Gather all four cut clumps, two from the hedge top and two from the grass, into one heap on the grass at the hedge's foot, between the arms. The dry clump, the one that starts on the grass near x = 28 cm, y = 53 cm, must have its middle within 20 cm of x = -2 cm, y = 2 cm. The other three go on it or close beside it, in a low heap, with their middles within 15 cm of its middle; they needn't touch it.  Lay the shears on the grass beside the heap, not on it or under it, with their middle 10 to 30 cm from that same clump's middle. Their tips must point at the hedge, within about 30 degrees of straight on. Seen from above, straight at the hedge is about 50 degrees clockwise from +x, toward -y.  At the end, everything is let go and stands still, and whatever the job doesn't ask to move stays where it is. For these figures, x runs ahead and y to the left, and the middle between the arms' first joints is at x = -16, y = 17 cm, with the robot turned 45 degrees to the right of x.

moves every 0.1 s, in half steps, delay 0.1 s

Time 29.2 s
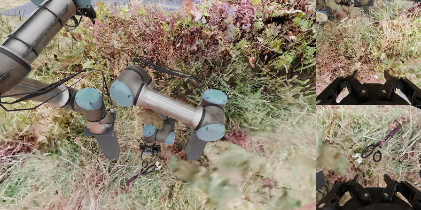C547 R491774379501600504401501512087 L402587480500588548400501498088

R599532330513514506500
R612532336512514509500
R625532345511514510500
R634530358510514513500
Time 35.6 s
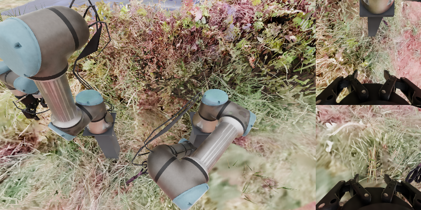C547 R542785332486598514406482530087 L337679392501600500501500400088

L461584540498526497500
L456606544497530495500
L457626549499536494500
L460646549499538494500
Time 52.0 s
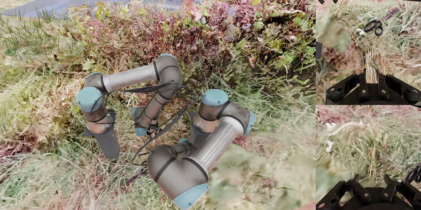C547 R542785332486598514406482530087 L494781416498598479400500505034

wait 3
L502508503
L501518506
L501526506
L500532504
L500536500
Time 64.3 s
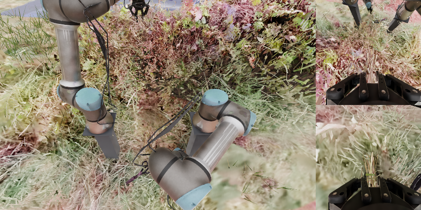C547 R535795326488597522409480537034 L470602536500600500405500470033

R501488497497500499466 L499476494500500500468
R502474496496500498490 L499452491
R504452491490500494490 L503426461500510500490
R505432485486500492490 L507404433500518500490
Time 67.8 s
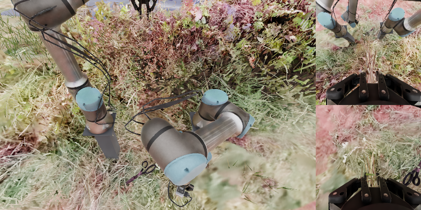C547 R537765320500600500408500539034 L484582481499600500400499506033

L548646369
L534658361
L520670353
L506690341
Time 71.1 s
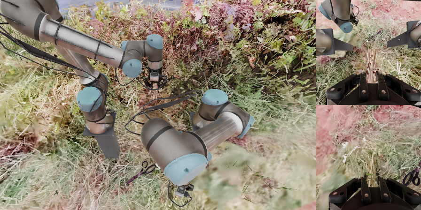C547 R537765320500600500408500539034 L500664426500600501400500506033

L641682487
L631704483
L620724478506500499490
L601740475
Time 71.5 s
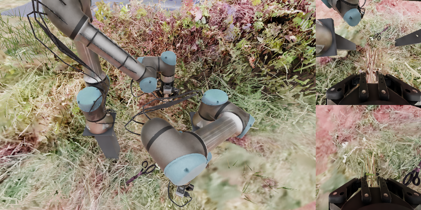C547 R537765320500600500408500539033 L517684425500600503400500506033

L569688480
L552696478
L533706478503500498490
L520728474505500497490
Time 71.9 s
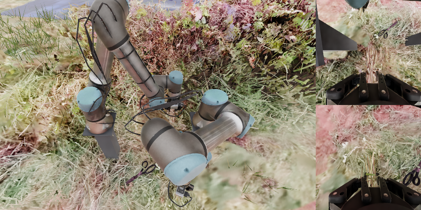C547 R537765320500600500408500539033 L527710422501600505400500506033

L501744474505500497490
L480746474505500497490
L458740476
L439728480506500499490
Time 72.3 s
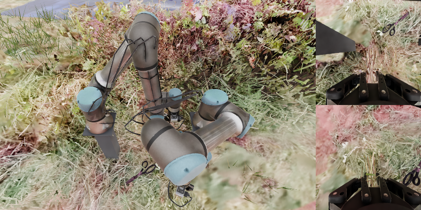C547 R537765320500600500408500539034 L528738419502600507400502506033

L425710484
L416688487
L413666491
L415640494503500498490
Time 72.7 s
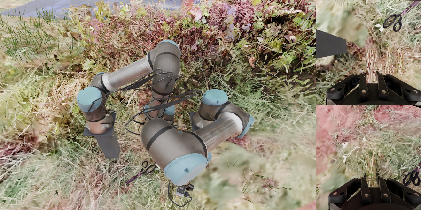C547 R537765320500600500408500539034 L521764417503600509400502506033

L422616497
L434590499
L449564500
L468540500
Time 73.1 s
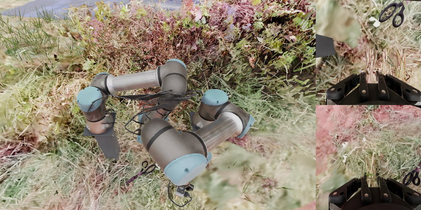C547 R537765320500600500408500539033 L511778416503599510400503506033

L479522501
L489512502
L496506500
L498504501
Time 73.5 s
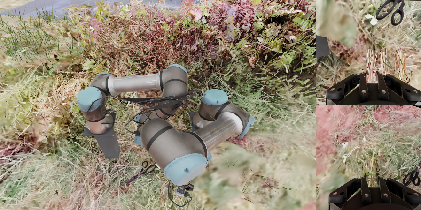C547 R537765320500600500408500539033 L508782416504599510400503506033

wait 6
L499508498
L498518497
L498526497
L499532498
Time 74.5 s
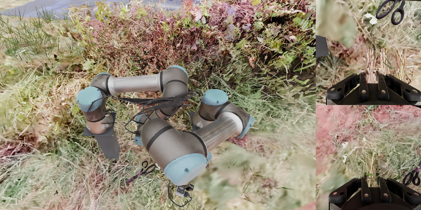C547 R537765320500600500408500539033 L508784416503599510400503506033

L500536500
L501536502
L501528502500500500517
L501520502500500500517
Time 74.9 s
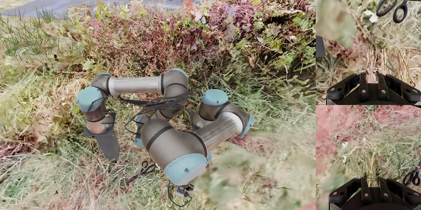C547 R537765320500600500408500539033 L508787416503599510400503506033

L501512502500500500517
L501508502500500500517
L501502502500500500517
L498500501
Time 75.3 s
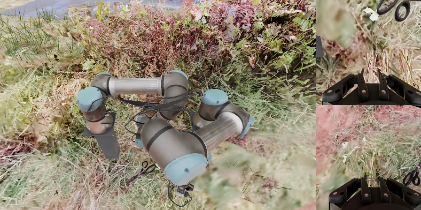C547 R537765320500600500408500539033 L508789416503599510400503507047

L498474501
L498450501
L492404502
L491368505
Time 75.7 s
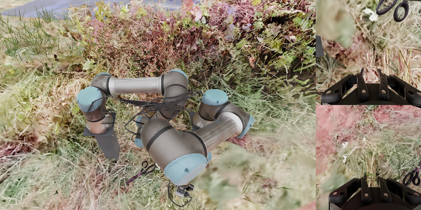C547 R537765320500600500408500539033 L508786416503599510400502506049

L479338508496500500509
L470320513494500501509
L473358509494500501515
L468354512494500501515
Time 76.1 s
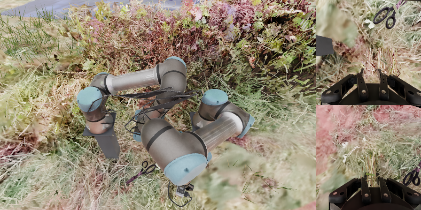C547 R537765320500600500408500539033 L506770417503600509400502506051

L464348514494500501511
L460332514494500501512
L468364512496500500509
L465356511496500500506
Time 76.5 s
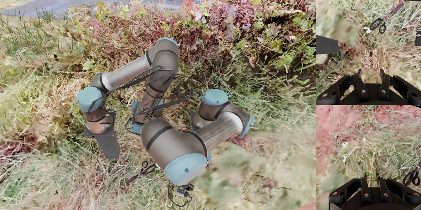C547 R537765320500600500408500539033 L502752419502600507400502506064

L463350512494500501512
L460332514494500501510
L452320521494500501511
L460360519494500501511
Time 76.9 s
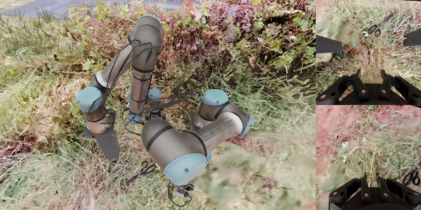C547 R537765320500600500408500539033 L498734420501600504400501506071

L456358524494500501508
L448356533494500501509
L440344544496500500507
L428338559497500502506
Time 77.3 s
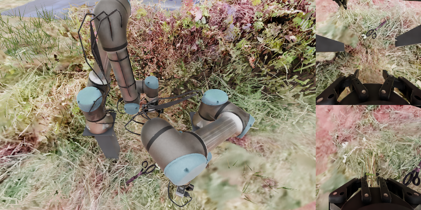C547 R537765320500600500408500539033 L493716424501600502400500506081

L441376549498500501506
L434378557498500501505
L430380569
L420374584
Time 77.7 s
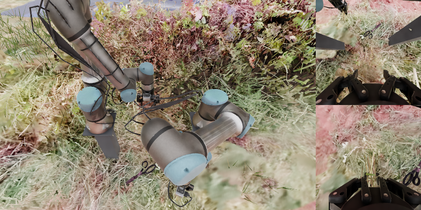C547 R537765320500600500408500539033 L485699430500600501400500506086

L408370596
L426400576
L421400582
L412400582
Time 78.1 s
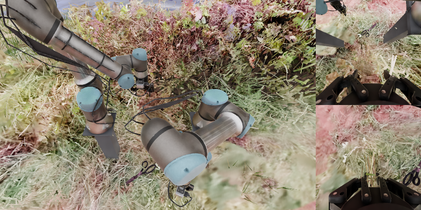C547 R537765320500600500408500539033 L476685441500600501400500506087

L399392588
L381386586
L403410564
L396410559
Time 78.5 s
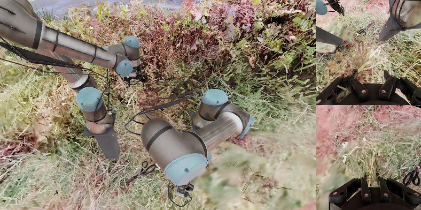C547 R537765320500600500408500539033 L463671452500600500400500506087

L385408554
L371402553
L357396549
L386420535
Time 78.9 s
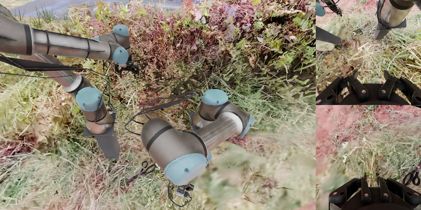C547 R537765320500600500408500539033 L451662458500600500400500506087

L384420531
L397430526
L403434525
L429452517
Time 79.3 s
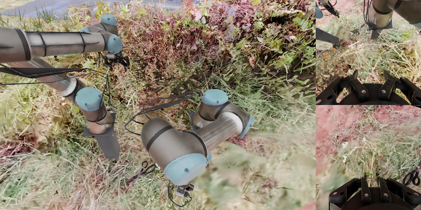C547 R537765320500600500408500539033 L437652463500600500400500506087

L453468511
L475482505
L488490503
L494494501
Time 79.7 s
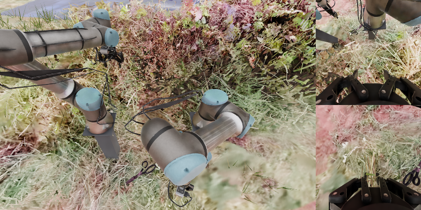C547 R537765320500600500408500539033 L430648464500600500400500506087

L497496499
hold
hold
hold
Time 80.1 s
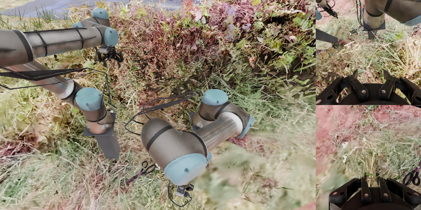C547 R537765320500600500408500539033 L429647464500600500400500506087

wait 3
R495500503
R478502510
R456504524500502500490
R426506539501504502490
R398508560502506503490
